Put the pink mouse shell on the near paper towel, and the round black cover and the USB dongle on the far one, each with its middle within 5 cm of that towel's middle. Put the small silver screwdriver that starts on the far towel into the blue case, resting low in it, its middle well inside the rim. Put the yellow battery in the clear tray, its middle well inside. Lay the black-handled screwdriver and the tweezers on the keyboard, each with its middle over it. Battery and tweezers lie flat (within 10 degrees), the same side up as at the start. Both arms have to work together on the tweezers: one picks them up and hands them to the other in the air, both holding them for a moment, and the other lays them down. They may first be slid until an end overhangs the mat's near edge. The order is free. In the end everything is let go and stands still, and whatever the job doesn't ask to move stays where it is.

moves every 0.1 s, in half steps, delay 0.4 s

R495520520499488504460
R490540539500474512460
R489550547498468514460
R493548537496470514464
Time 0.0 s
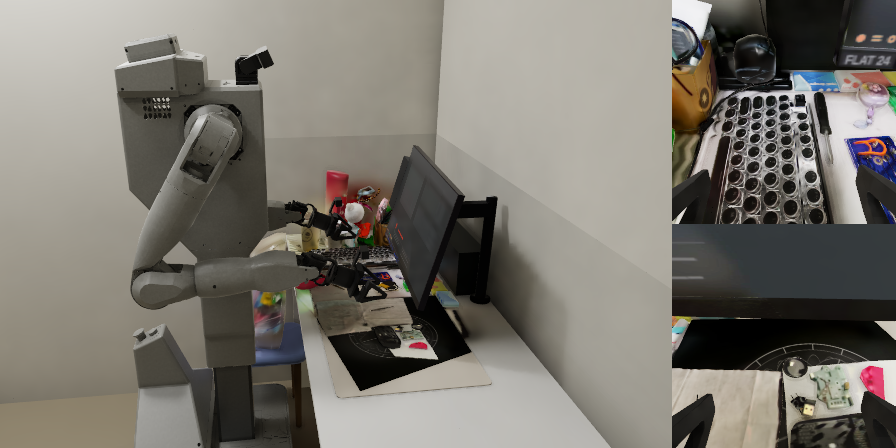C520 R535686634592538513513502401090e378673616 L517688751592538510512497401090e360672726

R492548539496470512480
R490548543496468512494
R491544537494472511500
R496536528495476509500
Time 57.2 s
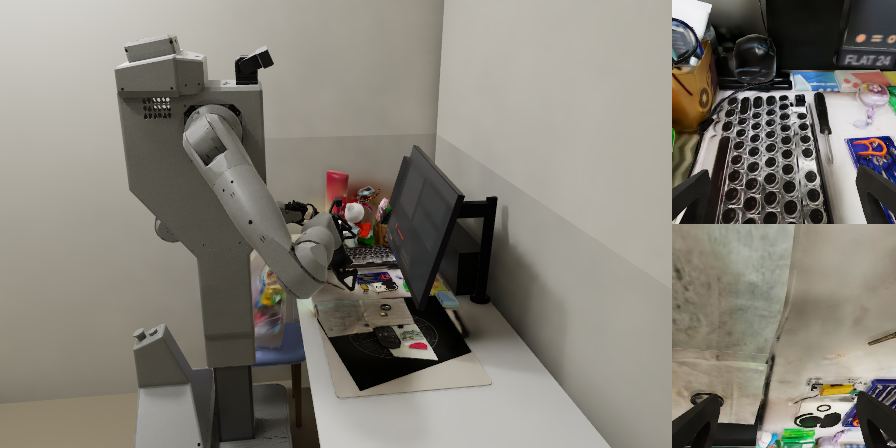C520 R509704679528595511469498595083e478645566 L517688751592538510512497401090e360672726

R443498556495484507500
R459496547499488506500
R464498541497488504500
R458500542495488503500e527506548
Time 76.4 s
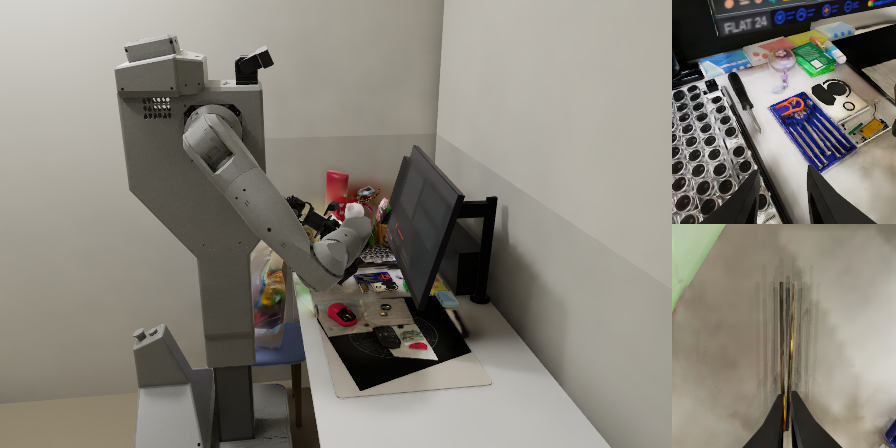C520 R504713701469594517572510569005e488652589 L509690735582545464461498408029e356666756

R514464498500512502496 L484506467506538503500
R512468498500510500496 L488504474506532501500
R511472495500506500496e513484492 L492504483506524501500
R509476495500506502496e513484494 L494508487504518501500
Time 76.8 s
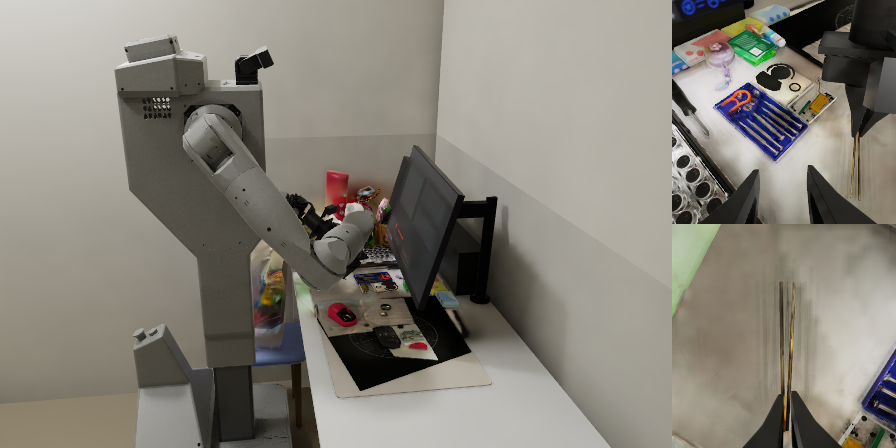C520 R507707702471594520577510563005e489651588 L504692727567549444436498423029e360663771

R513478496 L495510489502514500500
R510480497500504500496 L497512493502512500500
R506480499 L495512491502512500500
R506480499500504502496 L497510492504510499500
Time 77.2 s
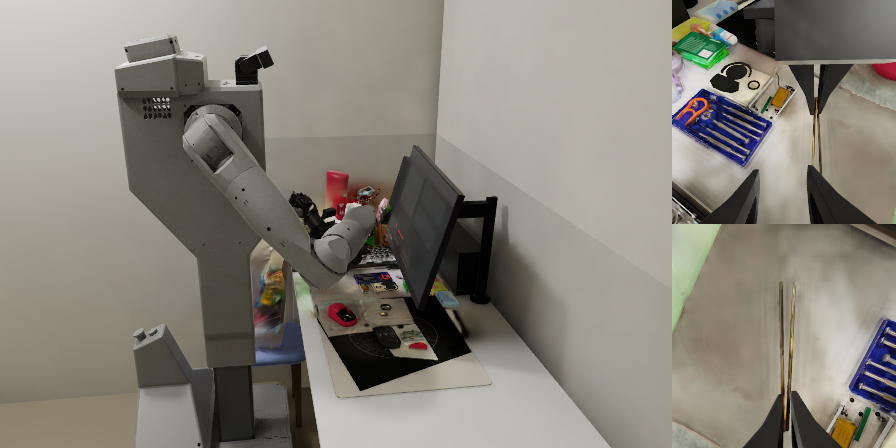C520 R509704702472594522580510559005e490650588 L501693722555551434423499436029e365661781

R508480497 L497510492502510498500
R507482497500504500496 L497506493502508500500
R503486496
R501490496
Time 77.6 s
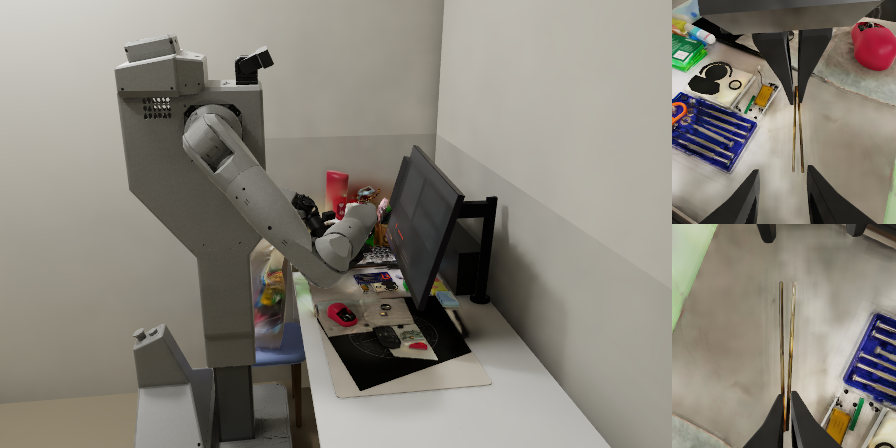C520 R510702702473594522581510557005e491649587 L500695720549552431419500442029e368660784

R503492496
R503492496
R503492496
R500494498
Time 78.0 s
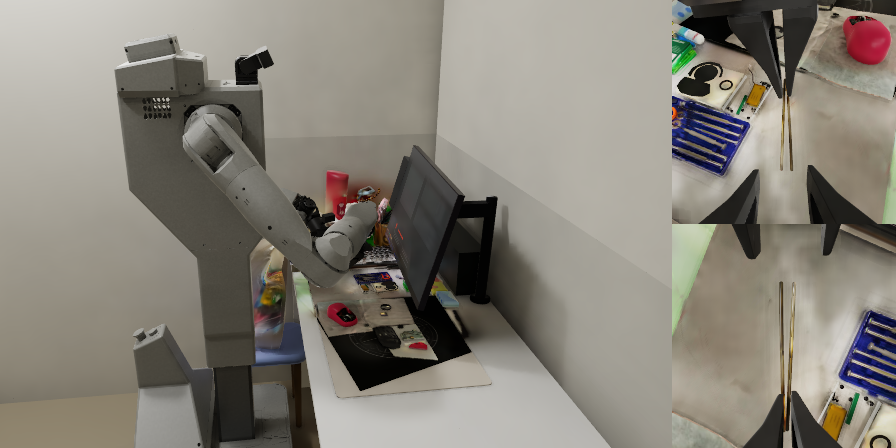C520 R510701702473594523582510556005e491648587 L500696719547552429417500445029e369660785

hold
hold
hold
L505506491
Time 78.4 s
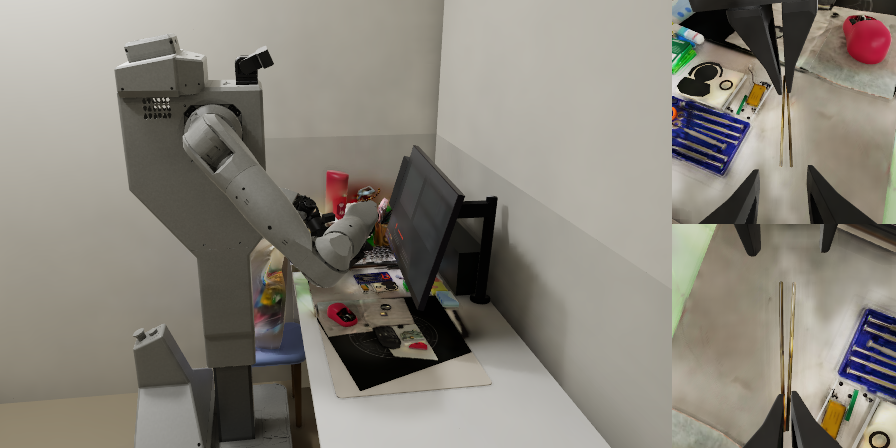C520 R511700702474594523582510556005e491648587 L500696719547553429417500445029e369660785

L510512483
L513512482
L512510488
L509506493
L507506495
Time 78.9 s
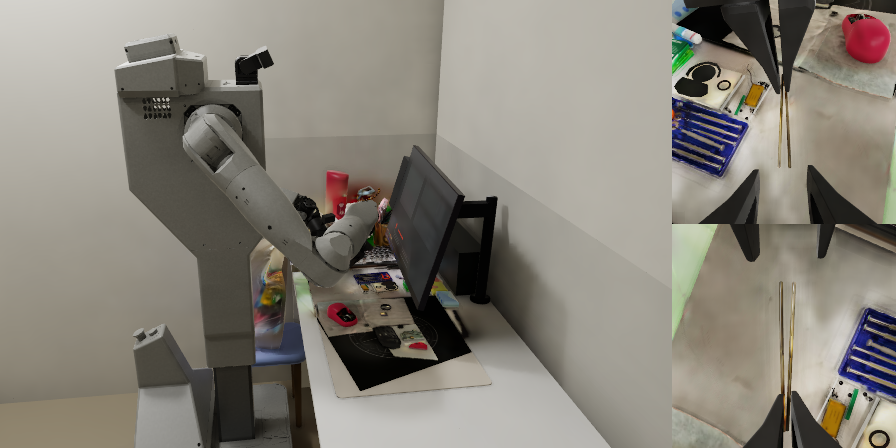C520 R511700702473594523582510556005e491648587 L500697717546553429416500446029e370661784

L507508493
L507510491
L509512491
L507508495
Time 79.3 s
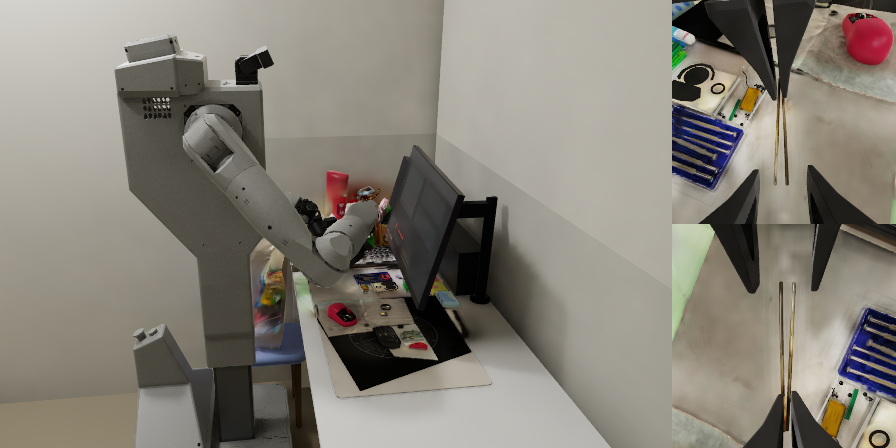C520 R511700702473594523582510556005e491648587 L501699715546553429416500446029e372663783

L504502499
hold
hold
hold
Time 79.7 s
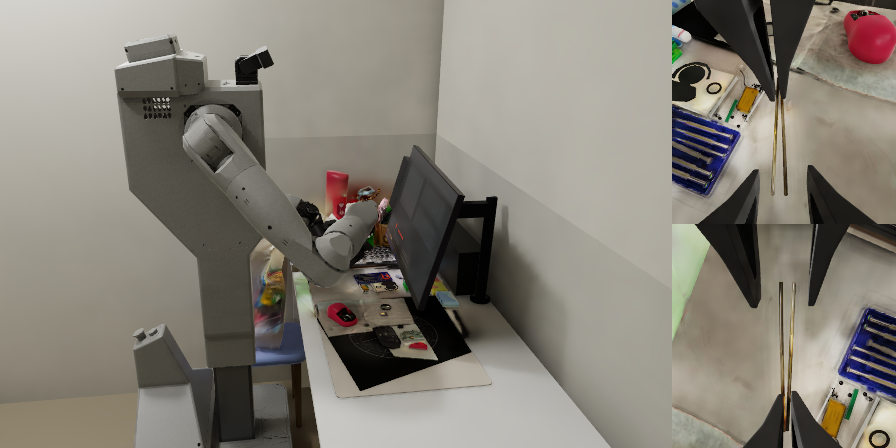C520 R511700702473594523582510556005e491648587 L502701714546553429416500446029e373663782

hold
L502500500498500500470
L502500500498500500470
L500500500500500500484
L500500500500500500491
L500500500500500500491
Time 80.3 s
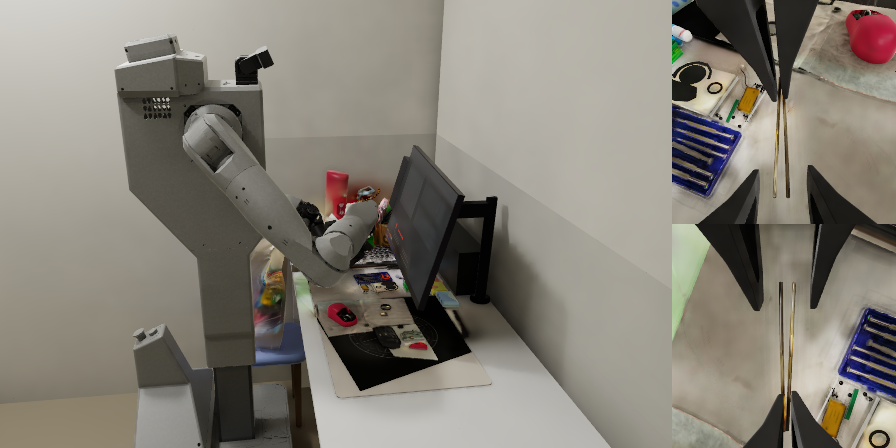C520 R511700702473594523582510556005e491648587 L502701714546553429416500445016e373664782

L500500500500500500491
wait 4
R502500500500500500522
R502500500500500500522
R500500500500500500518
hold
hold
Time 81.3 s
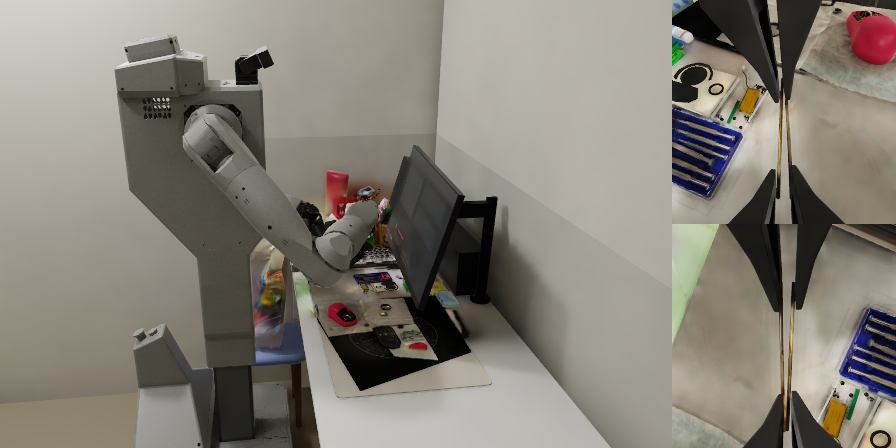C520 R511700702473594522582510556008e491648587 L503701714547553429416500445010e373664781

hold
hold
hold
hold
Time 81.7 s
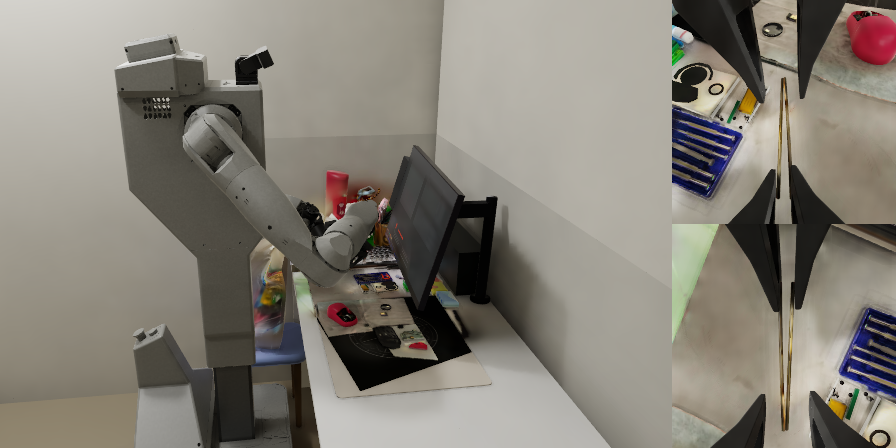C520 R511700702473594522582510556026e491647585 L503701714547553429416500445010e372663782

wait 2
R514492476 L487498522
R529484452502502502500 L473496547500496500491
R533482428508512503500 L474502565500484500491
R526484419512522504500 L477508559500476502491
R504496432509518505500 L485506536498480502491
R488506432511516508500 L489504531498478502491
R495494435517520507500 L498502544498472502491
R498494441511518506500 L499500536498478500491
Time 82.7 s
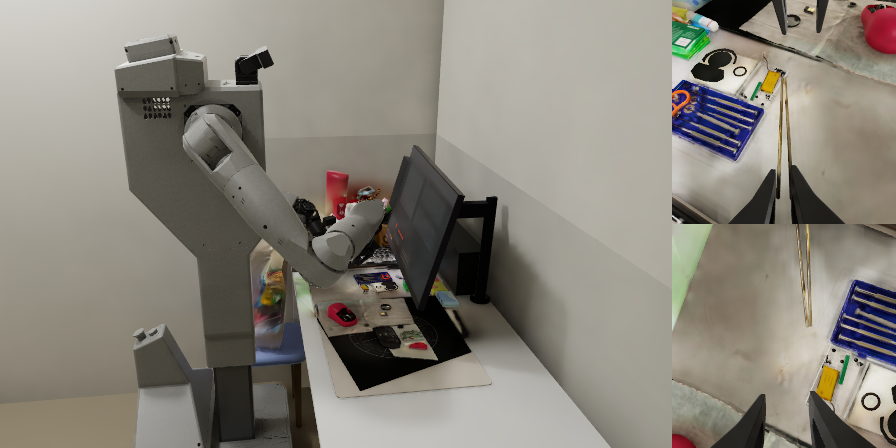C520 R518694693475592531587507549026e488645578 L501700726554553435422502437010e366660782

R500502431509520505500 L493506531498478502491
R497494435516522504500 L496504540498472502491
R490496444512516504500 L499502536498476502491
R492504432510518503500 L495502532498478502491
